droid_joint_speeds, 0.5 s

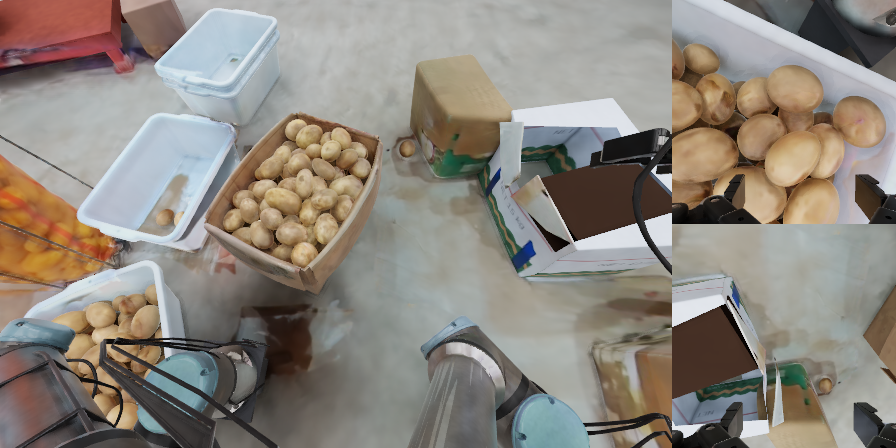R joints 44 -126 110 -94 -70 -41, 377 -367 604, 47 2 -88, 1 100 3, 88. L joints 169 -116 146 -112 -88 -63, -100 542 265, -7 -13 -99, -62 -77 15, 88. Camera 82 17 933, 44 8 -90, 11 -99 -4

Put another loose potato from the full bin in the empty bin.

[0.00, 0.00, 0.00, 0.00, 0.00, 0.00, 0.00, 0.03, 0.32, 0.25, -0.58, 0.01, 0.19, 0.00]
